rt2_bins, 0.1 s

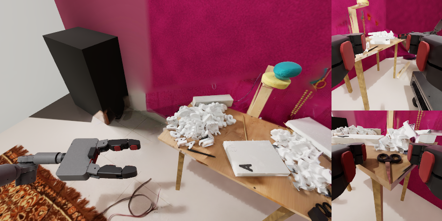R 338 -642 25, 99 13 -10, 13 -99 1, 106. L 512 123 129, 1 -100 -1, -100 -1 -4, 106. Base. Camera 133 -2 718, 76 -1 -65, -1 -100 0

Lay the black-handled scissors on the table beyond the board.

0 128 129 128 129 128 128 0 128 128 128 128 128 128 0 128 128 128
